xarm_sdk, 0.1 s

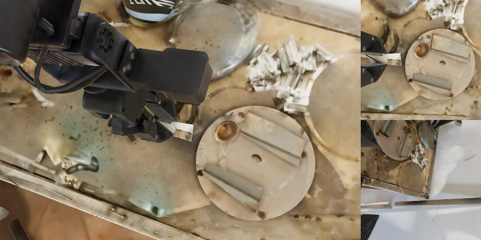R 262 -326 162, 77 23 -60, 28 -96 -1, 103. L 364 9 61, 1 -26 -97, -100 -9 1, 17. Camera 222 -151 707, 23 21 -95, 35 -93 -12
right.set_servo_cartesian([261.6, -326.0, 161.8, -178.7, -53.1, 15.0])
right.set_gripper_position(850)
left.set_servo_cartesian([364.0, 8.8, 60.6, 179.3, -14.8, -84.8])
left.set_gripper_position(142)

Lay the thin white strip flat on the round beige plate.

left.set_servo_cartesian([363.5, -22.2, 61.6, 179.2, -15.3, -88.7])
left.set_gripper_position(33)
